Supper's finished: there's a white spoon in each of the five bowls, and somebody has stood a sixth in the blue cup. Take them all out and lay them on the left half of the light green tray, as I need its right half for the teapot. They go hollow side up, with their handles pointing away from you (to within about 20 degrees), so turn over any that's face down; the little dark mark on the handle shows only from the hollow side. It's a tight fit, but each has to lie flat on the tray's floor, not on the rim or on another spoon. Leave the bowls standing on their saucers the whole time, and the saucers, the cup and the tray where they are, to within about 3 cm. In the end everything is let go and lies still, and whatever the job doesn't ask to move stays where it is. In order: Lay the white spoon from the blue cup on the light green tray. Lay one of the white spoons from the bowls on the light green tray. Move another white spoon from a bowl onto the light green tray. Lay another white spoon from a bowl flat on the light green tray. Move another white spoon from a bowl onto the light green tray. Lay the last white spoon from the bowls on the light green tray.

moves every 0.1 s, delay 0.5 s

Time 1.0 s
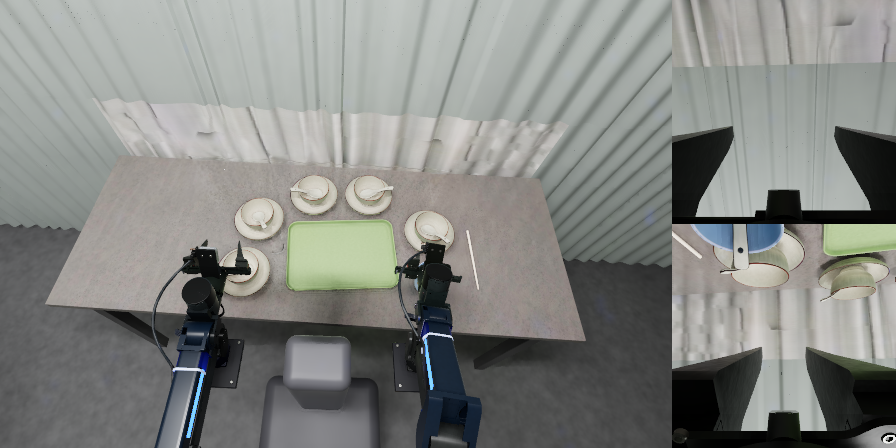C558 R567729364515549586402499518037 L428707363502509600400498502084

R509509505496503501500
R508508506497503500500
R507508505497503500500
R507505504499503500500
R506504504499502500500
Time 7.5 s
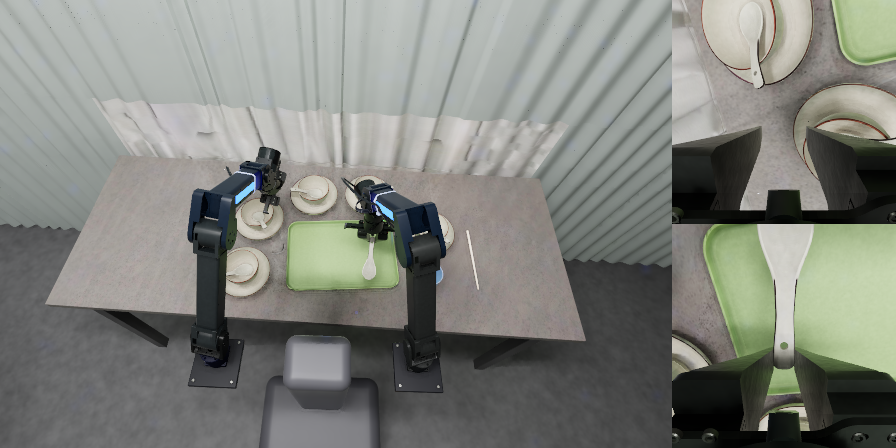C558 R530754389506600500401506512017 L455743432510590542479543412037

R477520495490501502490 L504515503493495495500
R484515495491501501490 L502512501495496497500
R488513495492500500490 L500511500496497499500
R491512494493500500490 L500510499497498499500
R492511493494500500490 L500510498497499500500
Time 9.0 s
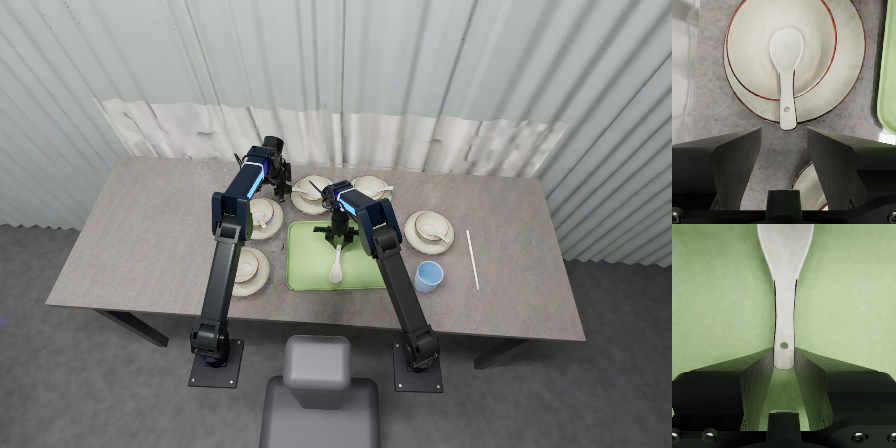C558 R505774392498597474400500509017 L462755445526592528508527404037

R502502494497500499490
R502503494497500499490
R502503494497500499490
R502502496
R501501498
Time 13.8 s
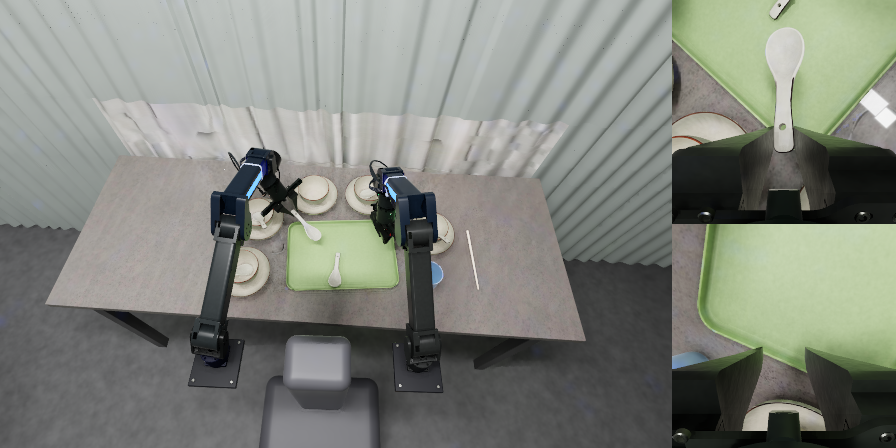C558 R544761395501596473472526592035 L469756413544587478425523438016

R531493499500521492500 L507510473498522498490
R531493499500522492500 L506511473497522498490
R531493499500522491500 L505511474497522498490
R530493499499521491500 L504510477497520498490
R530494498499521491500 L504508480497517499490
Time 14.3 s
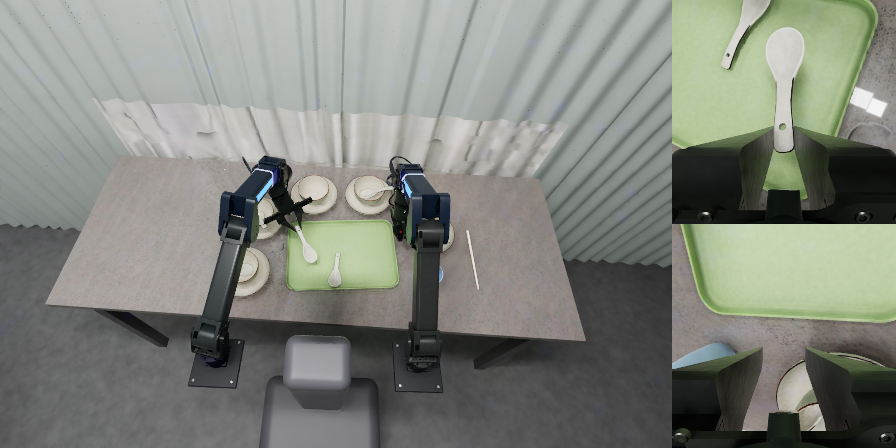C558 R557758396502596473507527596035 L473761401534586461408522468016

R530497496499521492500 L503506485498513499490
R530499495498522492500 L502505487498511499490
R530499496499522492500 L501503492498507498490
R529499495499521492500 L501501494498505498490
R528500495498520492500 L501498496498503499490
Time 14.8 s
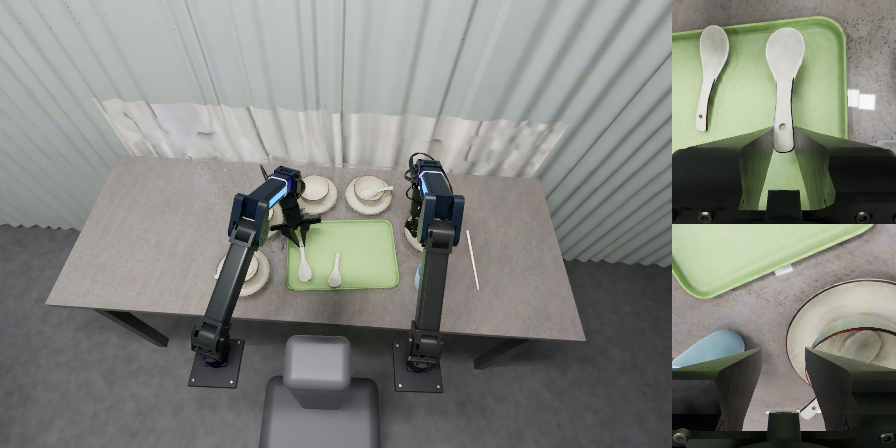C558 R571754398505597475542521588035 L475767390520584449403522498016

R524502494498518493500 L501496498
R518503493498514495500 L501496498
R515503494498512496500 L501497498
R513503495498510496500 L501497498
R512504494497509497500 L501497499
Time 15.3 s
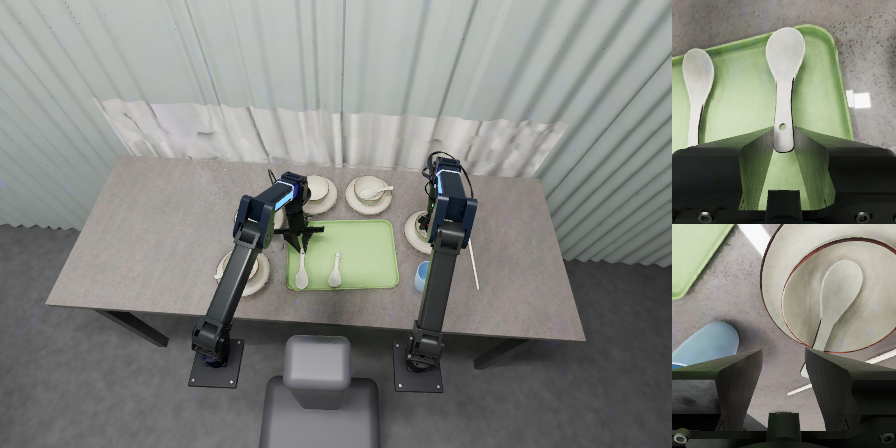C558 R584753398507597475571513569035 L476770387515583446403523509016

R509503494497506498500 L501498499
R508504493497506498500 L501499500
R508504493497506497500 L501499500
R508505494497506498500
R507504494498505498500
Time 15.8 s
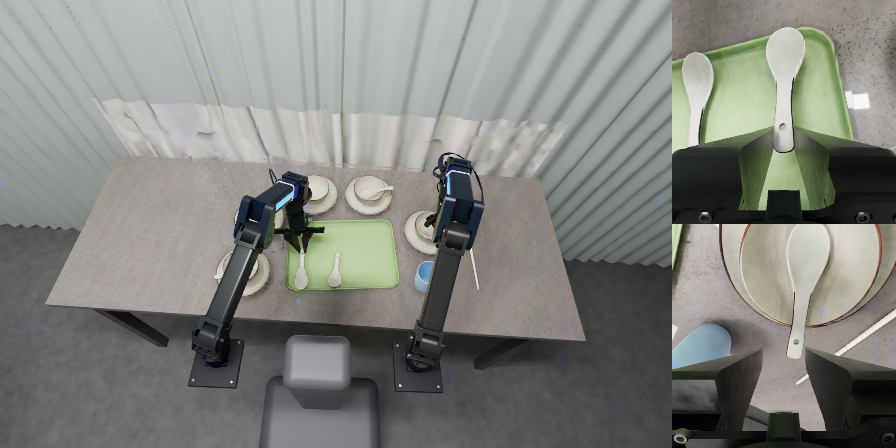C558 R590754397508596475582508556035 L476770386514582445403523510016

R506504494497504499500
R504503495498502499500
R503502495
R502502495
R503501496
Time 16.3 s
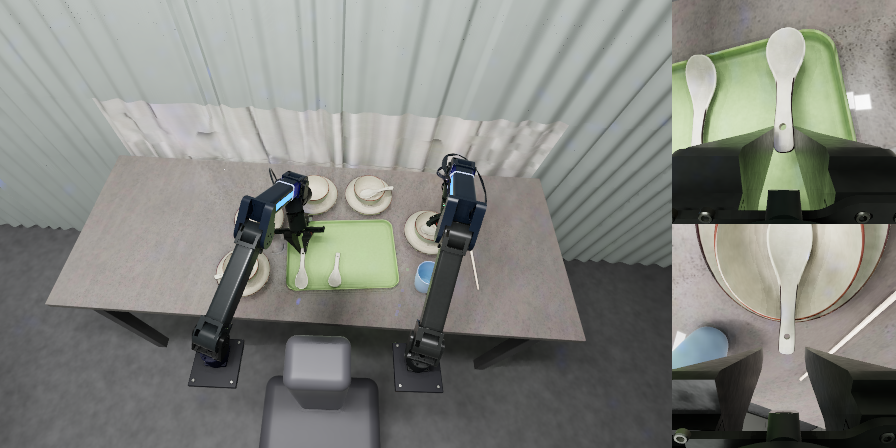C558 R593755396508596473588506547035 L476769386515582445403524509016

R503501496
R503500496
R502500497
R500500498
hold
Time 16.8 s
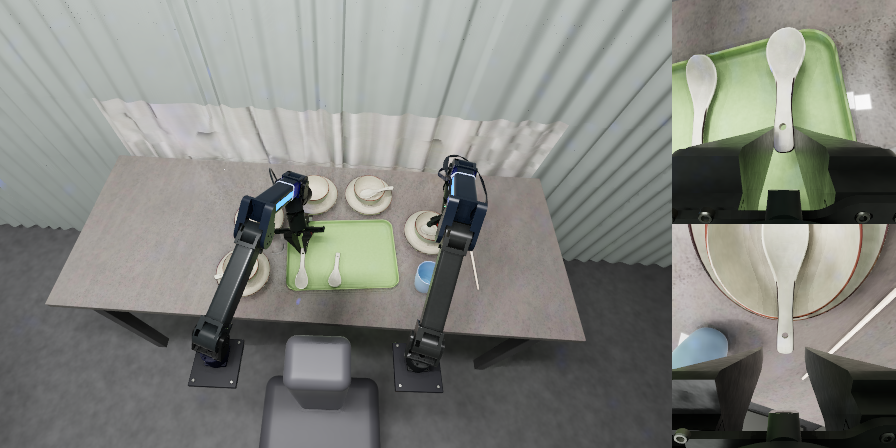C558 R594755396508596473589506546035 L476769386515582445403524509016

hold
hold
hold
R500507498 L500502499501498499490
R500512497 L500505498502495498490
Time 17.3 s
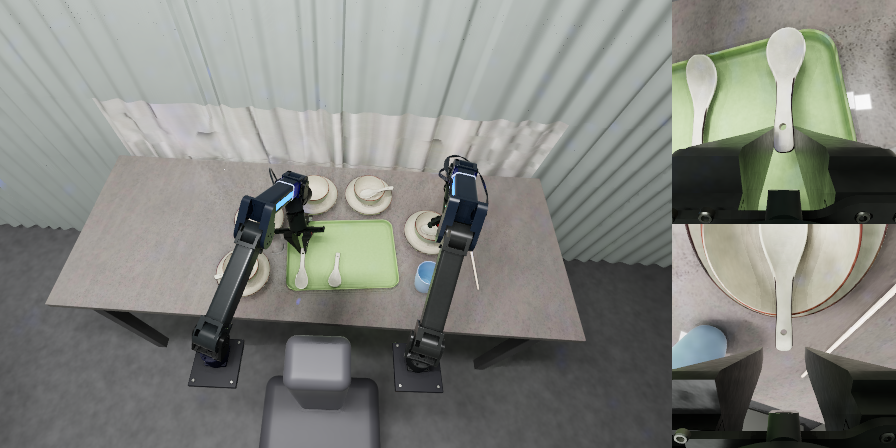C558 R594755395508596472589506546035 L476769386515582445403524509016

R501516497 L501506501503496498490
R502517497 L502505504503498499490
R502514497 L502505504
R502511499 L501505503
R502506501500500500465 L501504503501500500521
R501503501500500500465 L501504502501500500521
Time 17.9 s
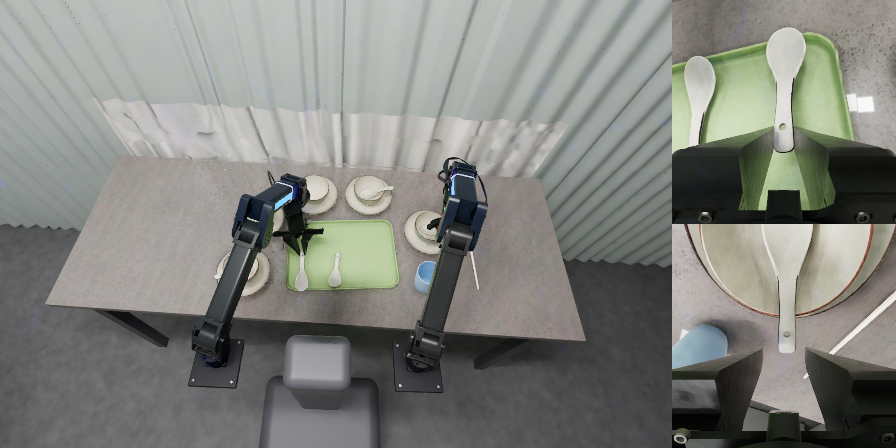C558 R594758394508595471589507546035 L475770385517582445403525506016

R501501500500499500479 L501503501501500500516
R500501499500499500484 L501502501
R500501499500500500484 L501502501
R500501500500500500484
R500500500
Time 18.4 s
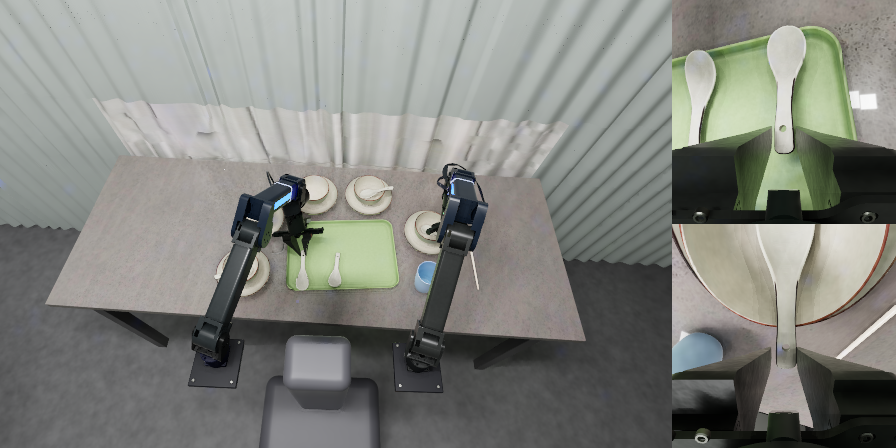C558 R595763393508595471589506545016 L476771385519582446403526506034

R500497500 L500494499
R500493500 L500488500
R500484500 L492482497502504501500
R500476500 L484480494503509503500
R500470499502494502490 L474483492504513504500
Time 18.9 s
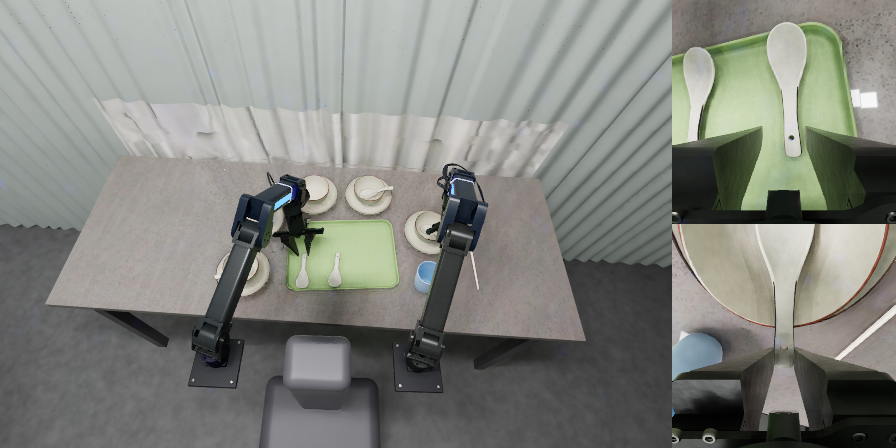C558 R595763393508595471589506545016 L476772386519583447404526506035

R499469496503489505490 L468486491503515505500
R493473495503484507490 L465488491504515505500
R487476496503482509490 L465489491504515504500
R479484499503480509490 L466490491504515504500
R475489500502479508490 L466492491504516504500
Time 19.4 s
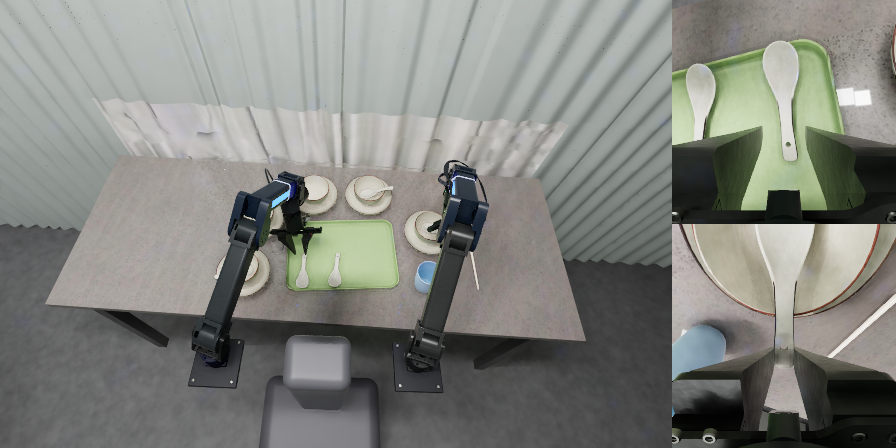C558 R595756393508595471588507547016 L472765383512584447404523514035

R471495502502479508490 L465492491504516504500
R470497503502479507490 L465492492504515504500
R469499504501479507490 L465493493504515504500
R469501505501479507490 L465494492504515504500
R468502504501479507490 L465495492504515504500
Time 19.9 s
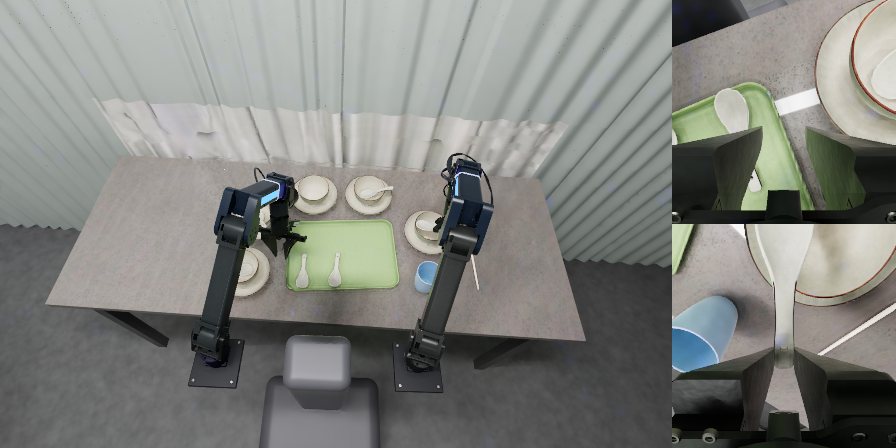C558 R590747390505597475573513567016 L457760377496586449407516534035

R468503503501479507490 L465495492504515504500
R467503504502479506490 L465496493503515504500
R467504504502479506490 L465496492503515504500
R466504504501479506490 L465497492504515504500
R466504504501479507490 L465497492504515504500
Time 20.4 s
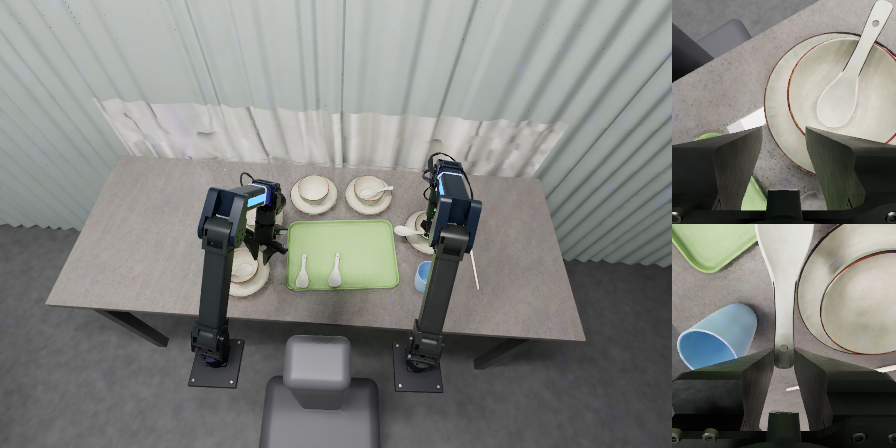C558 R575748390503597475542522588016 L440757371479588457418508556035

R466506503501480507490 L469498495503514504500
R466508502500480507490 L473499496503513504500
R465509502500479506490 L479500497503510503500
R465509502501479506490 L483500498502508502500
R465508503501479506490 L488500500502505501500
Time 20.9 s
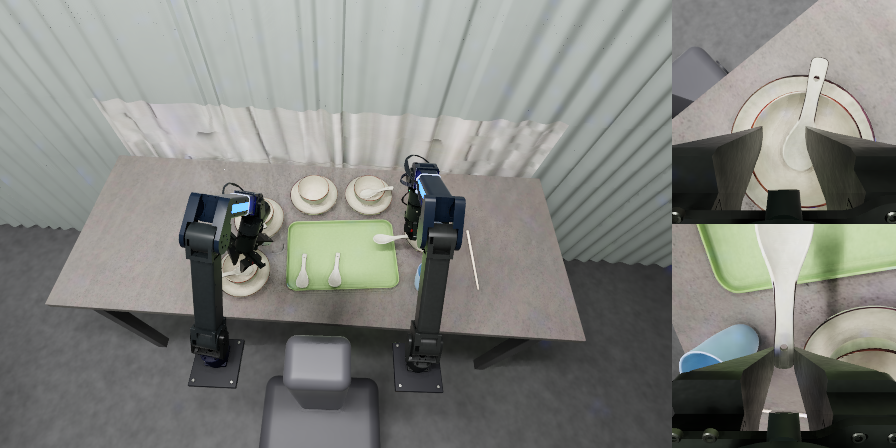C558 R560751391502597475508524597016 L424756364465587466431500573035

R465508502501479507490 L492500501501504501500
R465508502501479507490 L496499501
R465508503501480507490 L498499501
R465509502501480507490 L498499501
R464509502501479507490 L498498502
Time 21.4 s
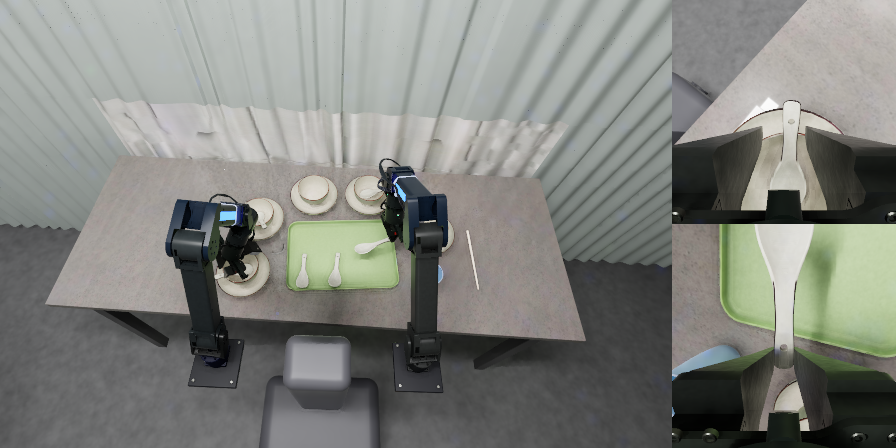C558 R545755390503597475474525593016 L415756362458587474442496581035

R464508502501479507490 L498498501
R464509502501479507490
R465509502502480507490
R465509501502480507490
R464509501502479507490
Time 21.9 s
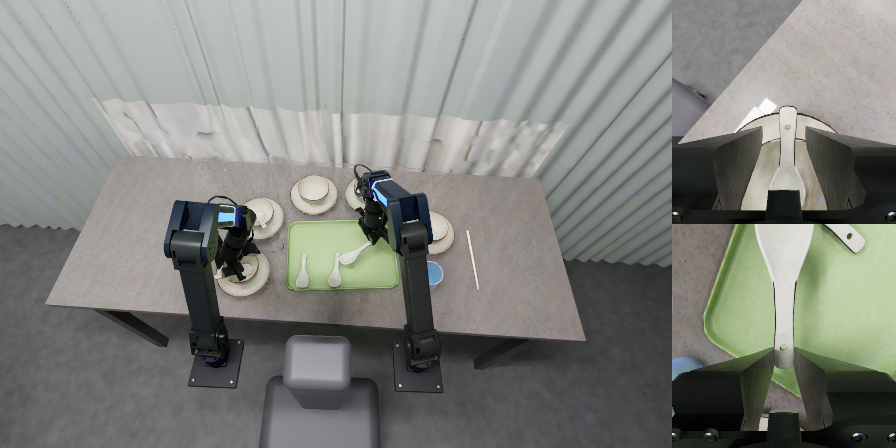C558 R531759390502597475446523581016 L414756362457587475444496582035

R464510501501479507490
R465511501501479507490
R466511500501479507490
R467511500502480507490
R470510500502482507490
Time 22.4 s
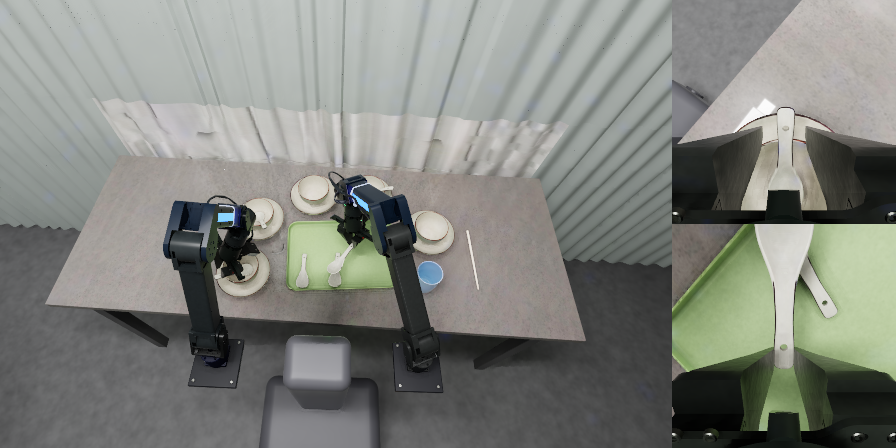C558 R514764389502597476419516556016 L414756362456587475444495583035

R477508501502487506490
R481507502502489505490
R483506502501490504490
R484506502501491504490
R488504500501494504490
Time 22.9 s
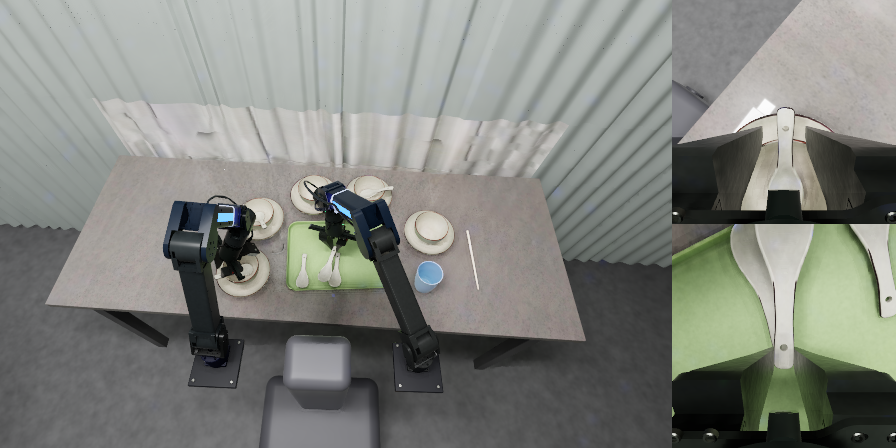C558 R499770388502597477404508528016 L414756362456587475444495583035

R489503501501495503490
R489504501501495503490
R488504501501494503490
R490503501501496503490
R491502502501497503490
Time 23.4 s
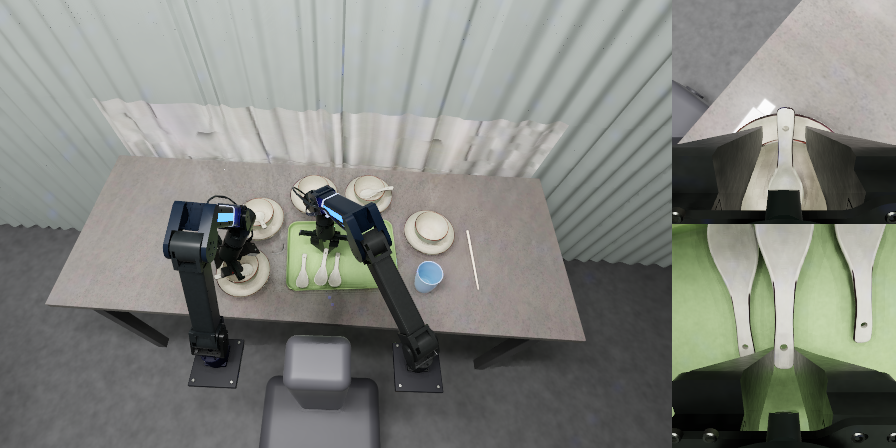C558 R494773388501598478401504515016 L414756362456587475444495583035

R491503502501497503490
R492502502501498503490
R493500501501499503490
R494499502
R495499502
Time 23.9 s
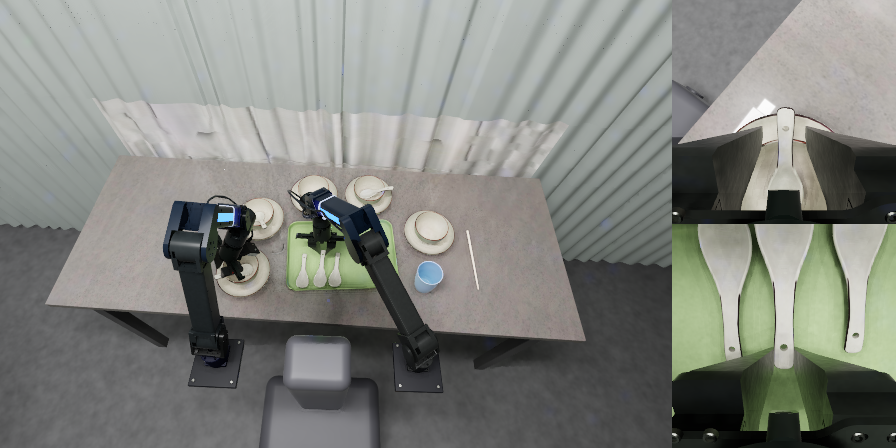C558 R492775388501598479400503508016 L414756362456587475444495583035

R494498502
R494498502
R496498502
R497498501
R498498501
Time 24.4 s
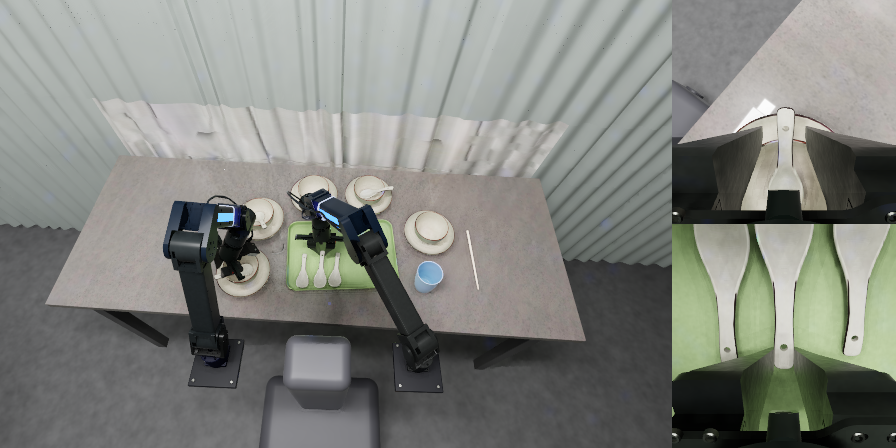C558 R491776388501598479400502506016 L414756362456587475444495583035

R499499501
hold
hold
hold
R500502501499500499490 L498505499
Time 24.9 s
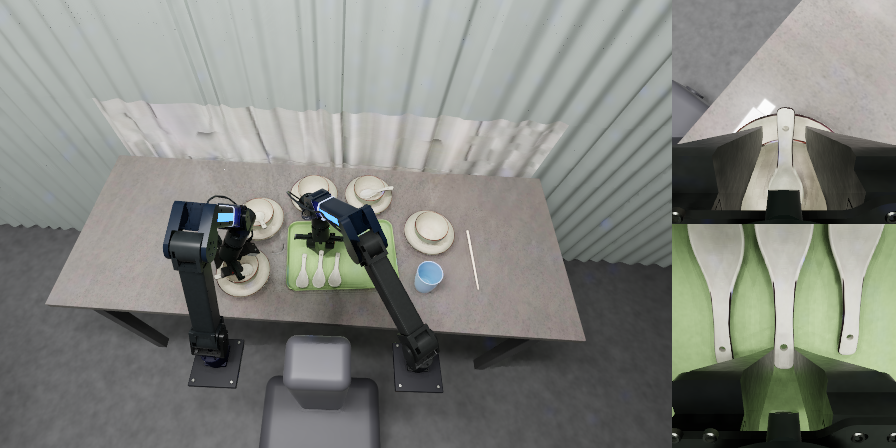C558 R490776388500598480400501506016 L414756362456587475444495583035

R500504502 L495509498
R501508499 L493513497
R503510496497500499490 L492515497
R502508497 L494513497
R502507498 L496510498
R503505498499500499521 L498505499500500501465
R503504498499500499521 L499502500500500501465
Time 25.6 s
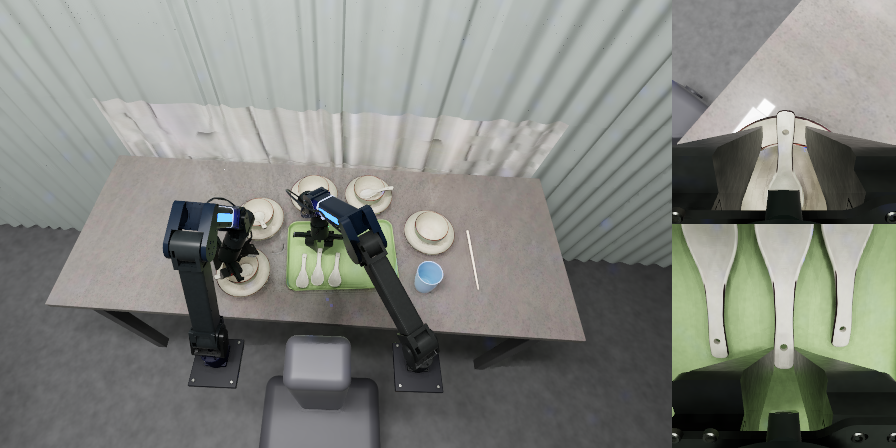C558 R489776389499598480400500506016 L412758361457587475444495582035

R503504499499500499516 L500501500500500500479
R502503499 L500501500500500500485
R502504499 L500501500500500500485
R502503498 L500501500500500500485
R502502499
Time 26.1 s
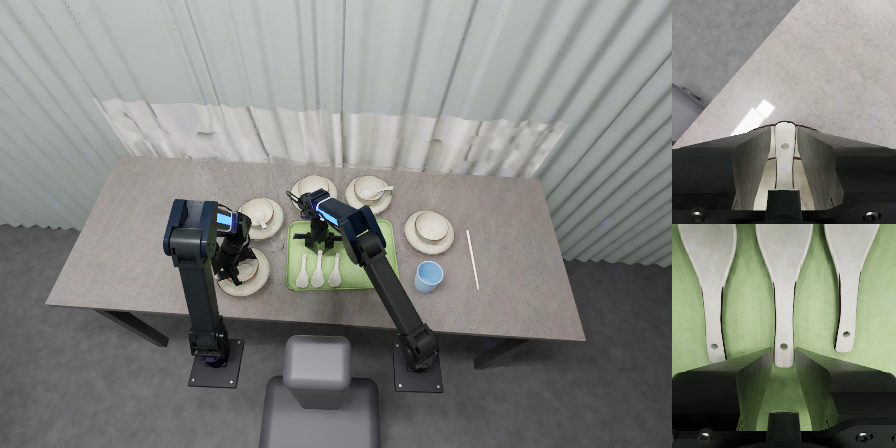C558 R489777389499598479400500505034 L410762360456586475444495583016

R501494500 L500497500
R501488500 L500493500
R506482506503506499500 L500485499
R510478515507511498500 L500478499
R518481524510517497500 L498475503499506498490
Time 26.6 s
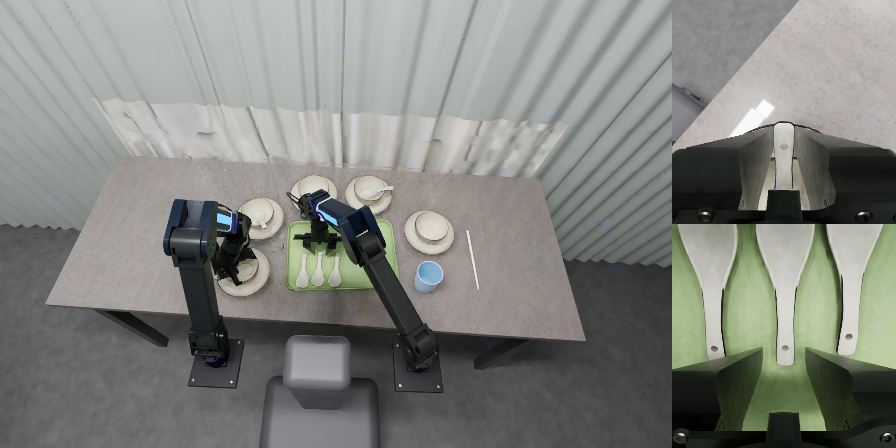C558 R489778389499598479400501505036 L410762360456586476444495583016

R522484527511519496500 L496474505497511496490
R524487529511520496500 L499476509496516494490
R524487529511519496500 L503479511496519493490
R525489529511519496500 L510486514496521492490
R525489529511519496500 L515491516496521492490
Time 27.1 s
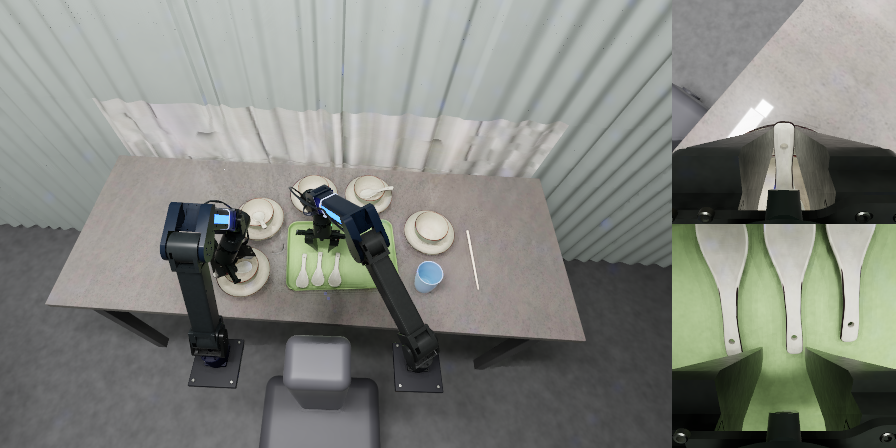C558 R493771392500599483401502516036 L410755361456587477445495584016

R525489529512519496500 L521496517495521492490
R526489529512519496500 L524499518495521492490
R526489530512519496500 L526503518495521492490
R527489530512519497500 L527505518495521493490
R527488530513518497500 L528507519496521493490
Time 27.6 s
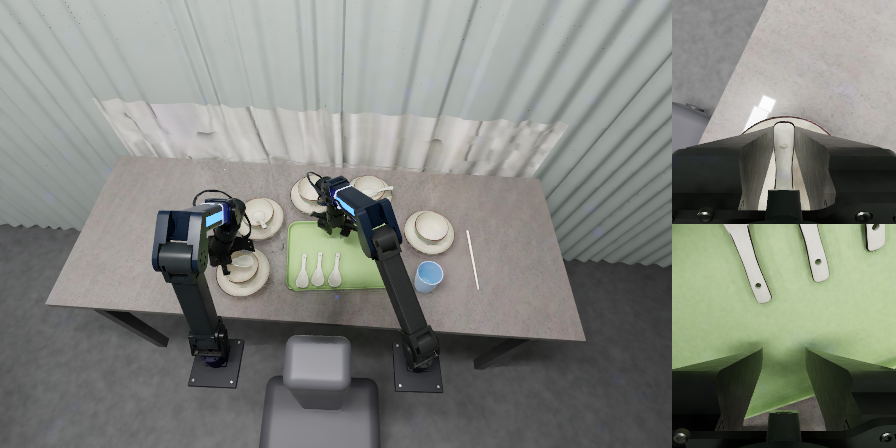C558 R505767404503600497411504545036 L412747367459590485471502596016

R527488530514518496500 L529508520496521493490
R527488530513519496500 L530508521496521493490
R527489529513519497500 L531509521496521494490
R528490529513519497500 L531509520496520494490
R529491528513519496500 L531510519496520494490
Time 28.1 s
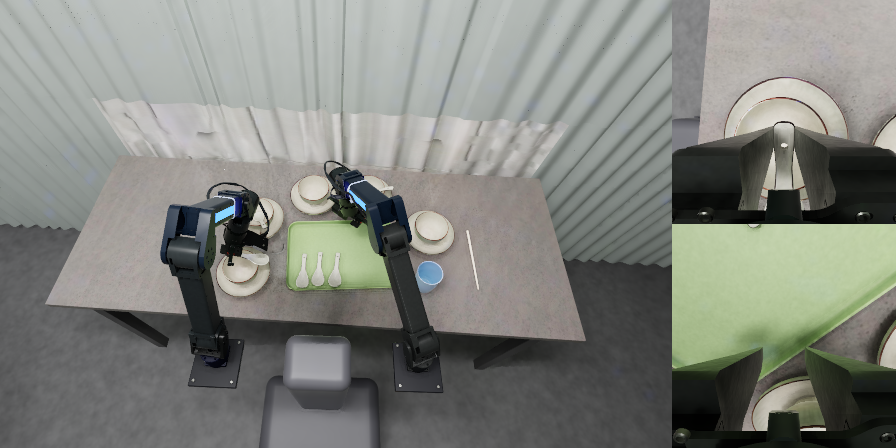C558 R516764415508599510425500566036 L421748375463593491501510600016

R528491528513519496500 L530510519496520494490
R529492528513519496500 L531510519496521494490
R530493527514519497500 L531510519496521494490
R530493526514519497500 L531511518496520494490
R527494524513517497500 L531511518496520494490
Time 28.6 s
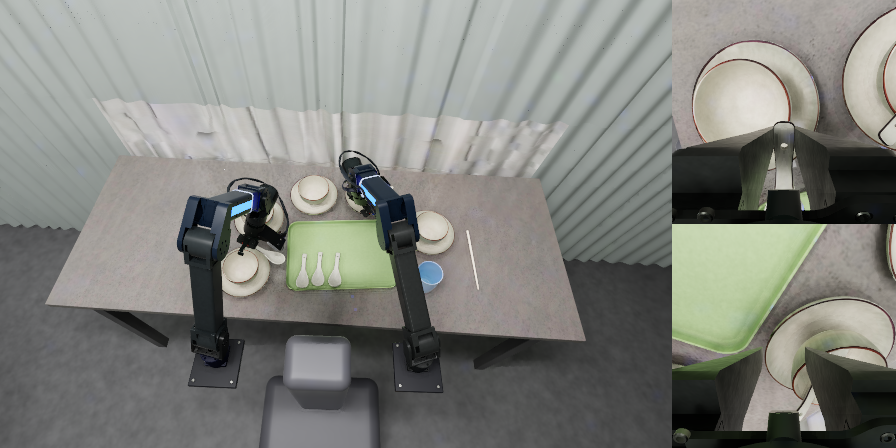C558 R529760427518595524446489584036 L435753385469595497533514593016

R523496521511515497500 L530511517496521494490
R518498517509511497500 L530511516496521494490
R515498514508509498500 L530512516496521494490
R511498510506507498500 L531512515496521494490
R508498508505505498500 L531512515496521494490
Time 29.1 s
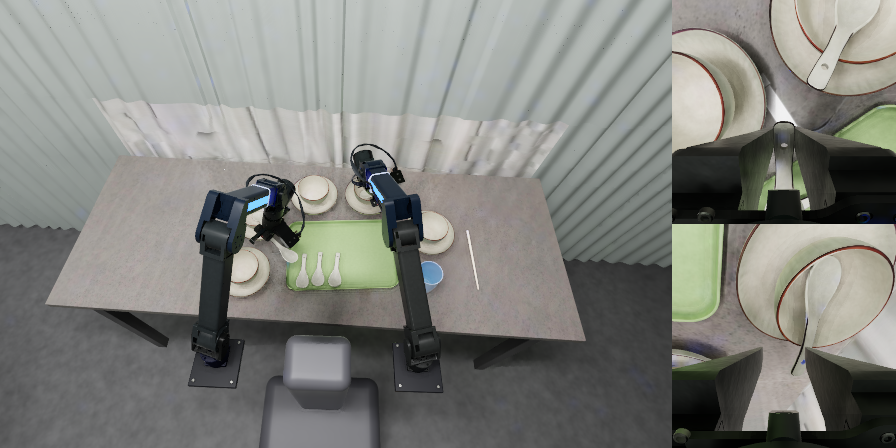C558 R542757439530589535470474592036 L448758396476597501562514577016

R505499504503503499500 L530513514496521495490
R503499503 L529514514496521495490
R502499502 L528514512496521495490
R501499502 L525512510496519495490
R501499502 L519509506497515496490
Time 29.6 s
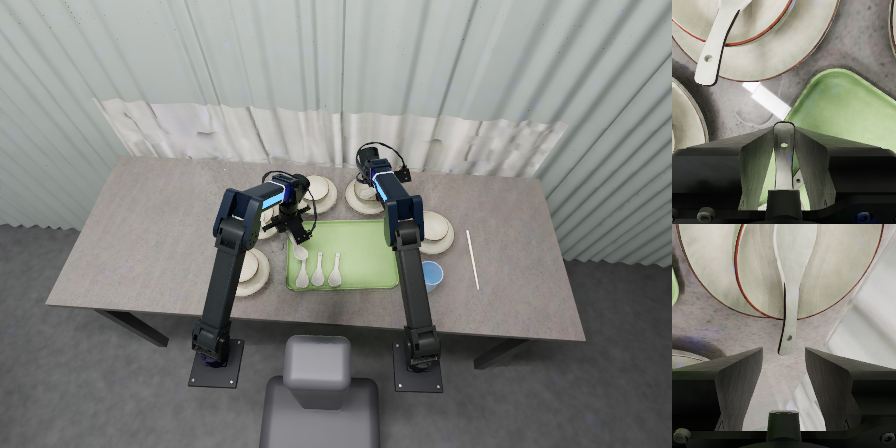C558 R549756445538584539484464592036 L463764406486599504586510551016

R501499502 L515508503497512497490
R501499502 L513508503498510497490
L511508502498509497490
L509507500498507498490
L508505500498506498490
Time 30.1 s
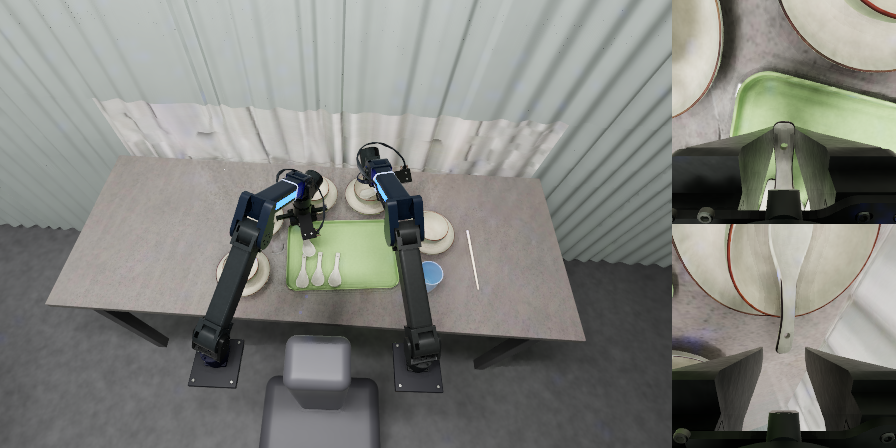C558 R549756445538584540484463592036 L474769414493600505596505526016

L508505499497505498490
L508506499497505498490
L506506498498505499490
L505505497498504499490
L505504499498504498490
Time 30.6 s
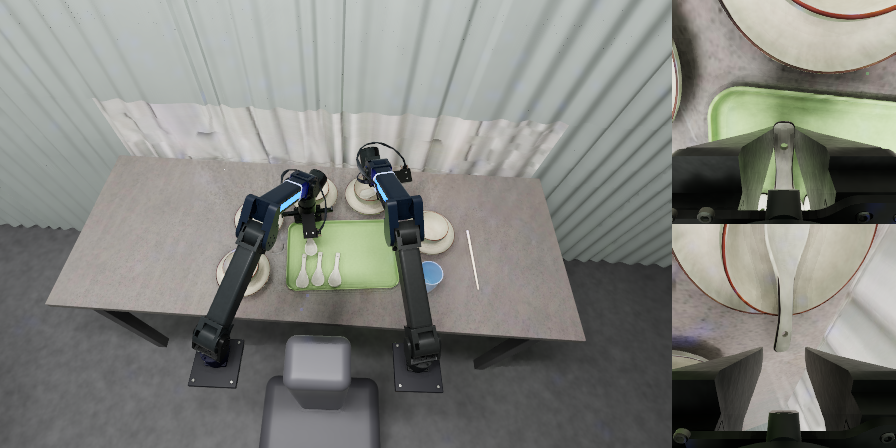C558 R550756446539583540485463592036 L478772417497600505599502513016

L504503498498503499490
L502502497
L501502496
L501502496
L501502496
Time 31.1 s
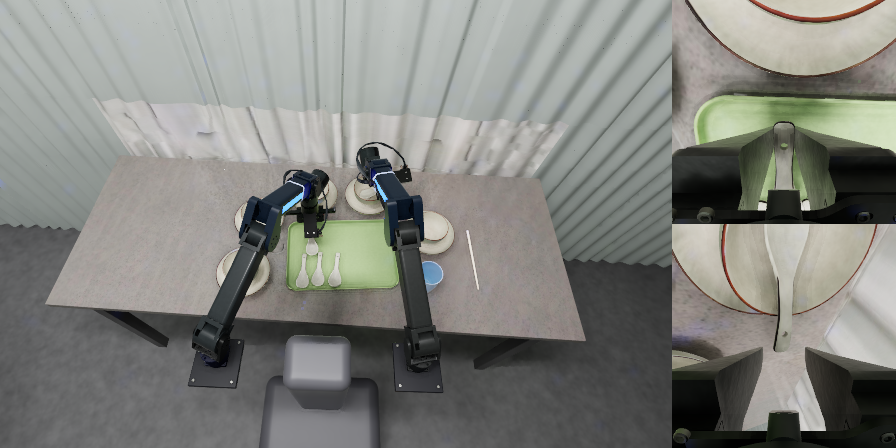C558 R550756446539583540485463591036 L481774418499600504600500506016

L501502497
L501502497
L501501498
hold
hold
hold
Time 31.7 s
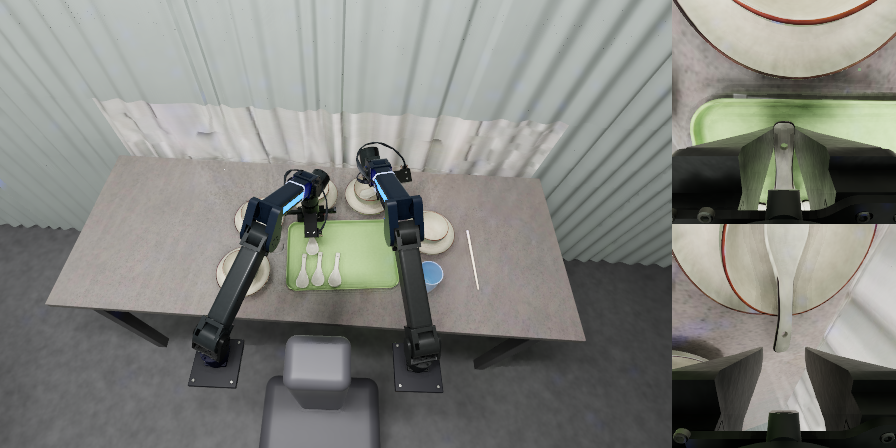C558 R550756446539583540485463591036 L481774418500600504600500505016

hold
R503505502 L500503501
R505510504 L499507501499501499490
R507514505 L499508501
R509514506 L498507501
R507511506 L499504501
R505509505 L500503501
R502505503500499500464 L499502501501499500521
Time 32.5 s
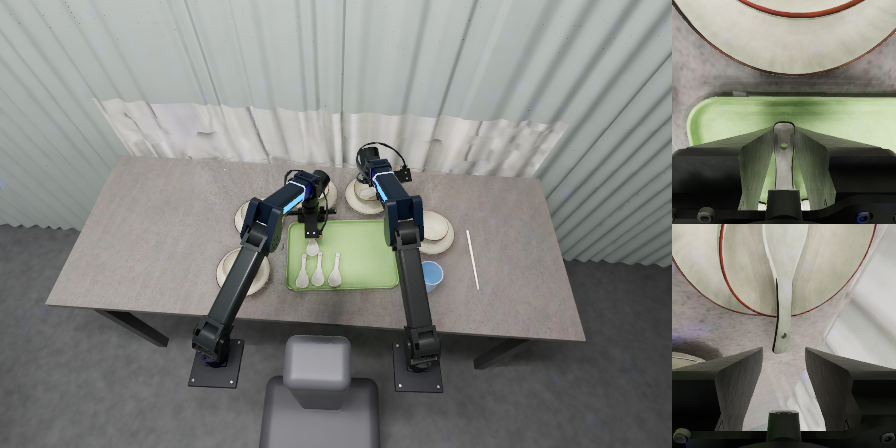C558 R550757446539583541485462591036 L482775417500600502600500504016

R501502501499499500464 L499502501501499500521
R501500500499499500479 L500500502501499500516
R501501499499500500484 L500498503
R501501499499500500484 L500498502
R501501499499500500484 L500499501
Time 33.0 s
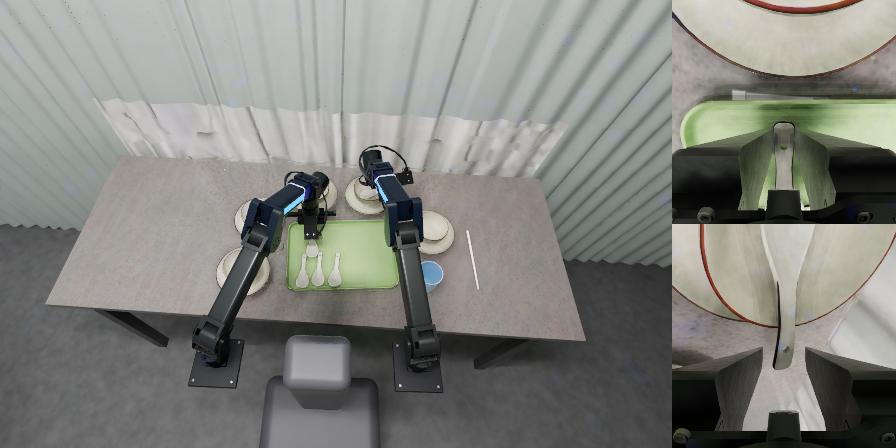C558 R553763448540582540485462591021 L481778417500600501600499503020

L500498501
R501497499 L499492501
R500493499 L499487501
R500484499 L492482498498498500500
R500476500 L484479496495495500500
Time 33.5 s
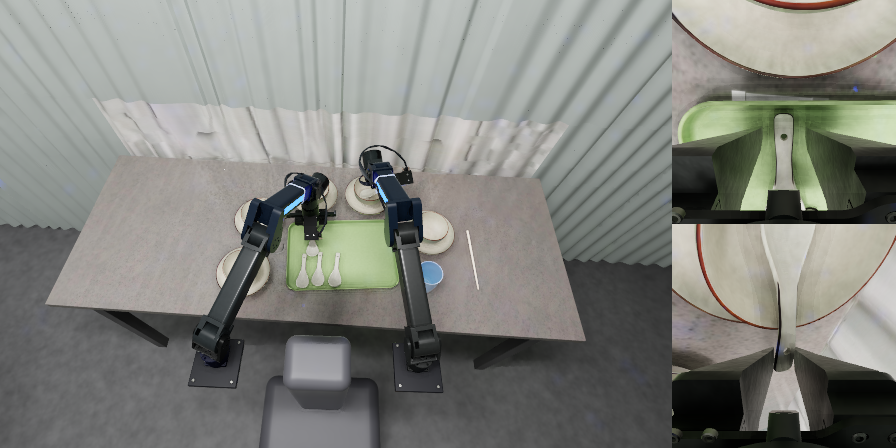C558 R553763449540582540485463592017 L481778417501600502600499504036

R500469502500495505490 L476478495492493500500
R499468502499491510490 L472479494491491500500
R496473499498486513490 L469480492490491500500
R490478496496483513490 L469480493490491499500
R481486495496481513490 L471481492490492499500
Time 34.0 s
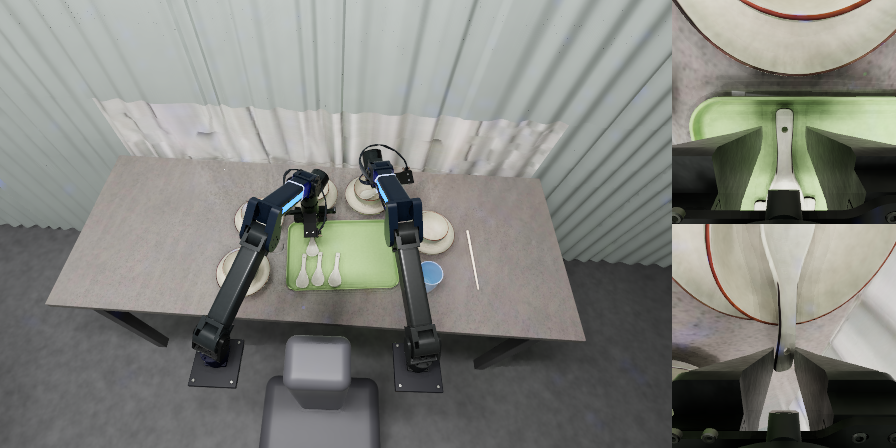C558 R553761448540583539485464592017 L481773417501600501600499505036

R476491493495480511490 L471482491490492499500
R474497492495479510490 L470485489490491499500
R474500490495479509490 L469487489491491498500
R473501490496479508490 L468487489492491498500
R472502490496478508490 L468485490494491498500
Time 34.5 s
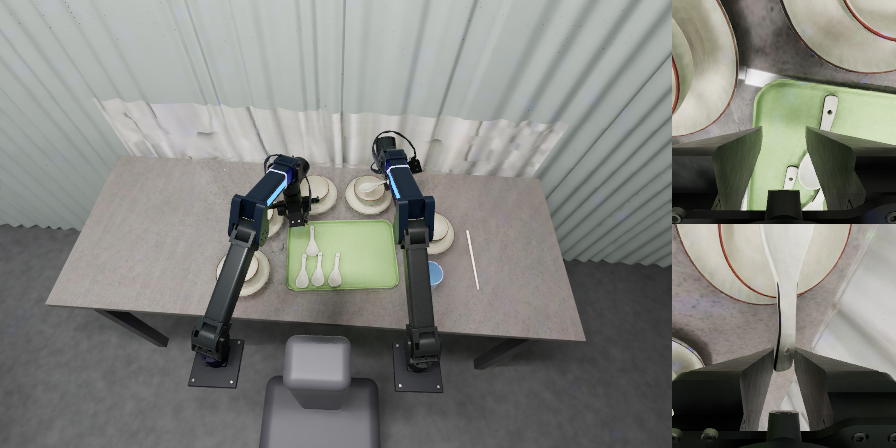C558 R551749447516590540473465590017 L465762417502599489598500520036

R470503489497478507490 L473491489495492497500
R469506488497477507490 L477496489495492497500
R468510486497477506490 L485501491497494497500
R469511486497477506490 L489504492498495497500
R468511485498477506490 L495504495499496498500
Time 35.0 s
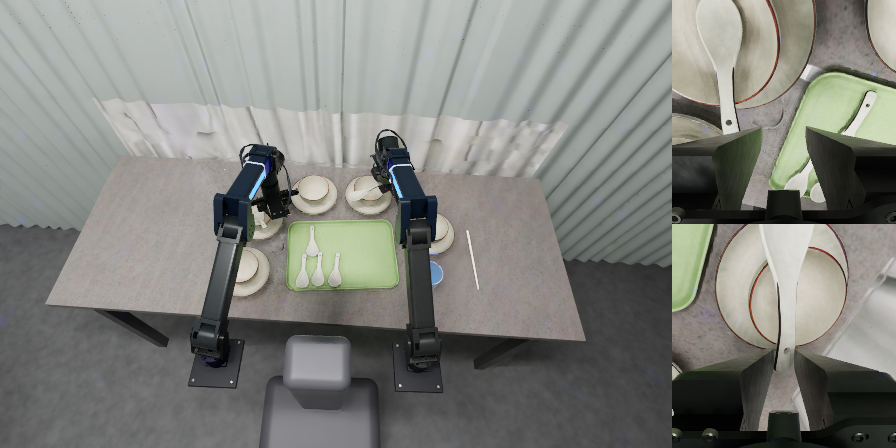C558 R541750443494594534453467582017 L451755414506598479594502533036

R468512484498477506490 L498504497500497498500
R468512484499477506490 L500502498
R468513483500477506490
R468512483501477505490
R468512483501477505490 L501499498
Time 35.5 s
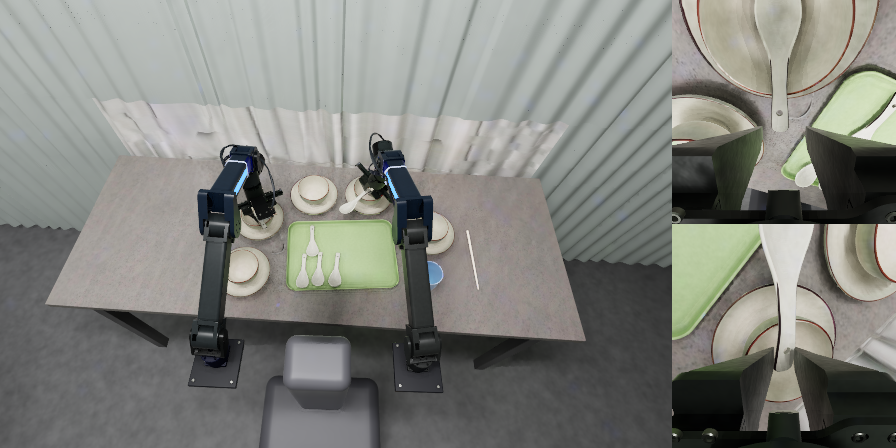C558 R527755437474594522429466562017 L441755409512596474590501544036

R468513483502477505490 L501499499
R469514482502477506490
R470513483503477506490
R473513484503479505490
R479508488502485504490
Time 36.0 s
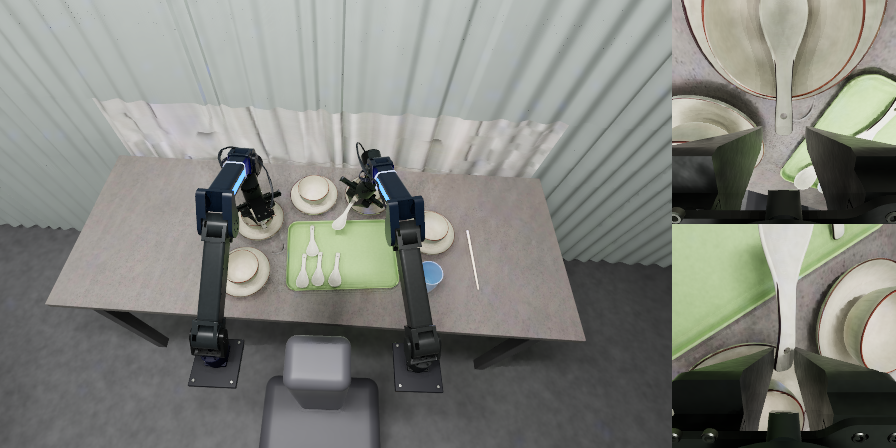C558 R515761430463592511416462537017 L441756409513596475589500545036

R483507491502488504490
R485506492502489504490
R486505493502490504490
R487502495501492503490
R489501496501494503490
